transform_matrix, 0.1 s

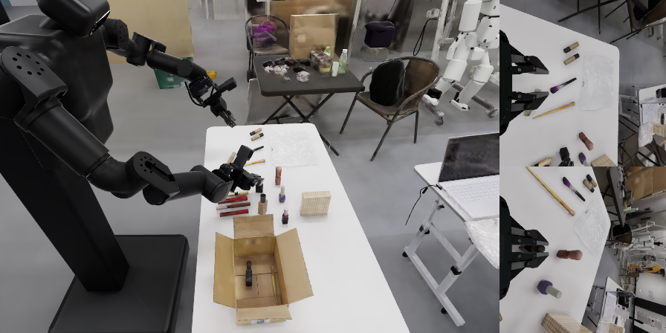R 533 66 68, 65 54 -54, 64 -77 0, 13. L 418 342 171, 57 5 -82, 8 -100 0, 34. Camera 492 -793 860, 0 77 -64, 100 -1 0
right matrix: 0.415 0.640 0.647 0.533 0.350 -0.769 0.536 0.066 0.840 0.003 -0.543 0.068; gripper: 0.013
left matrix: 0.817 0.085 0.570 0.418 0.070 -0.996 0.048 0.342 0.572 0.001 -0.820 0.171; gripper: 0.034

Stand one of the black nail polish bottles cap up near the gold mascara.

right matrix: 0.420 0.640 0.644 0.533 0.353 -0.769 0.534 0.066 0.836 0.003 -0.548 0.068; gripper: 0.000
left matrix: 0.818 0.085 0.569 0.418 0.071 -0.996 0.047 0.342 0.571 0.002 -0.821 0.171
